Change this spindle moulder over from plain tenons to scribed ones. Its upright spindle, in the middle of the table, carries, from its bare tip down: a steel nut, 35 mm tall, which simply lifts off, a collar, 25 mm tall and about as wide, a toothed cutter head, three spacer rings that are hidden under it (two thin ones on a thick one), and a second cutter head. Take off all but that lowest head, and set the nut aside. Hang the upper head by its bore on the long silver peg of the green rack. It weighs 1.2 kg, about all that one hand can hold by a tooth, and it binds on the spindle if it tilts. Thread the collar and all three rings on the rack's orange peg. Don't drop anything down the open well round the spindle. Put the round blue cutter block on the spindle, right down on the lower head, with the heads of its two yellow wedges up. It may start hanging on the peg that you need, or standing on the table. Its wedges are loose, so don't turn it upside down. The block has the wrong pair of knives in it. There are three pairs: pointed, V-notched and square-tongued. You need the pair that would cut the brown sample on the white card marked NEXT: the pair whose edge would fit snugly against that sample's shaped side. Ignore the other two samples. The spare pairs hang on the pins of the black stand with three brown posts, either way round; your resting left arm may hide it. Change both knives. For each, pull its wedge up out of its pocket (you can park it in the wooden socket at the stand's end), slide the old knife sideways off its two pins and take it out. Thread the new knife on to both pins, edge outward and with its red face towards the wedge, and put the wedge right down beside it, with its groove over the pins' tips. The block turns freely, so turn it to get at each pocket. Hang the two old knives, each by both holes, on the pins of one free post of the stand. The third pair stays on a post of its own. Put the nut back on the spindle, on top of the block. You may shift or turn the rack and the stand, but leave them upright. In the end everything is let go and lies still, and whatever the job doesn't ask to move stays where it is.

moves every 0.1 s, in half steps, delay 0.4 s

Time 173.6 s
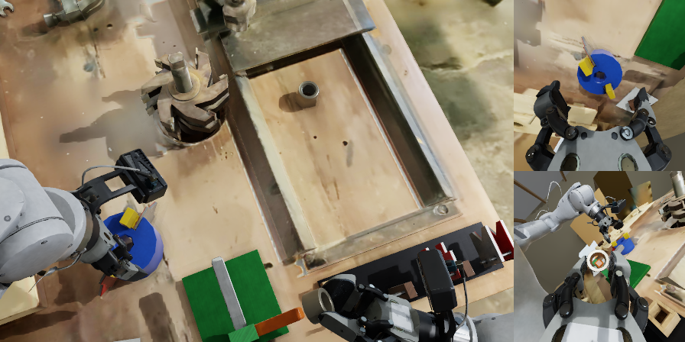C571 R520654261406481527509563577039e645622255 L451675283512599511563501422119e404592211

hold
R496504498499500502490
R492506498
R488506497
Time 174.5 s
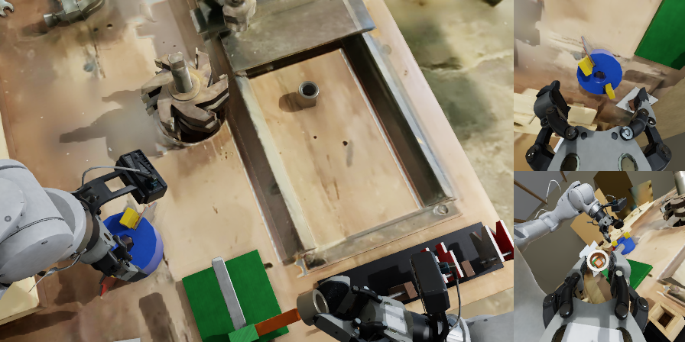C571 R518656260406480527509563577039e643624257 L451675283512599510563500422119e404592211

R488504497
R489504495
R489506495
R491506496
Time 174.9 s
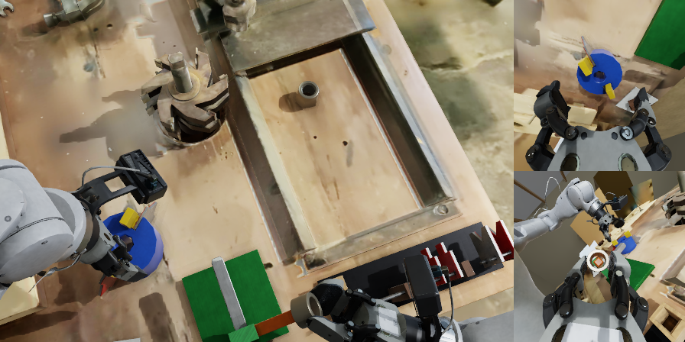C571 R517657259406480527509563577039e641626258 L451675283512599510563500422119e404592211

R490506498
R490504498
R491504496
R489504495
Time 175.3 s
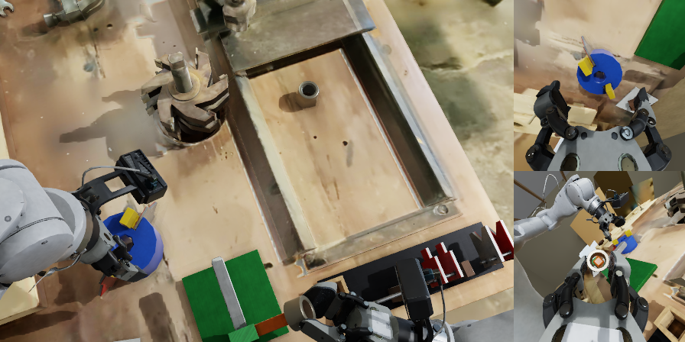C571 R515658259406480527509563577039e639628259 L451675283512599510563500422119e404592211

R488506497
R488506497
R491506496
R491506496
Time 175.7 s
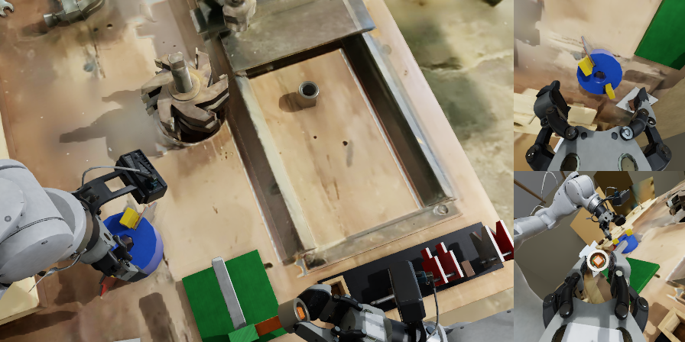C571 R513659258406480527509563577039e637630260 L451675283512599510563500422119e404592211

R490504498
R488504497
R489504495
R491506496
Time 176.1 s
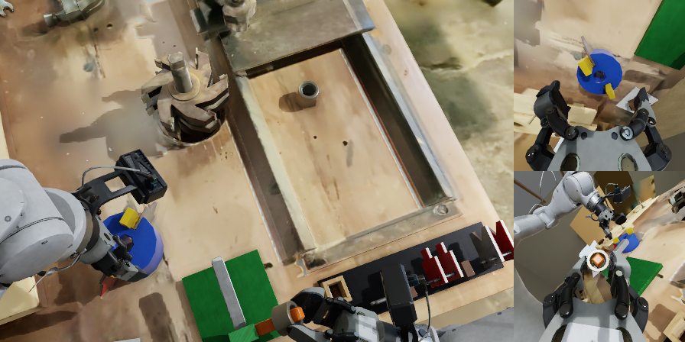C571 R511660257406480527509563577039e635632261 L451675283512599510563500422119e404592211

R490506498
R488506497
R489504495
R491504496
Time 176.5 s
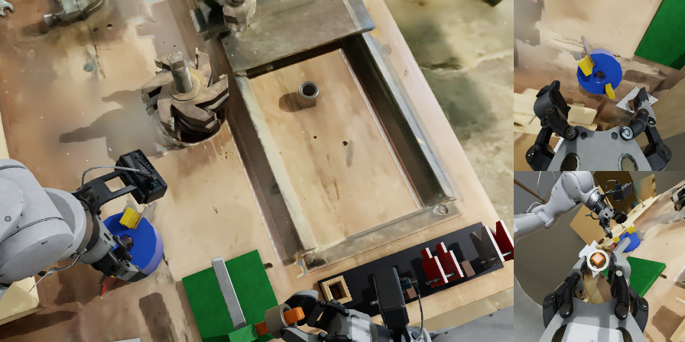C571 R509662256406480527509563577039e633634262 L451675283512599510563500422119e404592211

R490506498
R490506498
R495502498
hold
